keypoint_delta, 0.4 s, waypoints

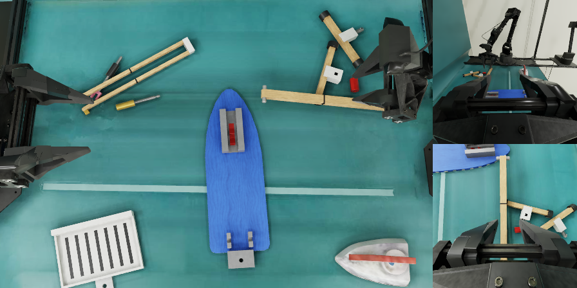R 247 723 309, -62 78 8, 7 -5 100, 36. L -181 510 169, 100 0 1, 1 -5 -100, 56. Camera 799, -1 96 27, 100 1 0

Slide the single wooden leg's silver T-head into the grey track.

R498542493505503505505504496 L500500500
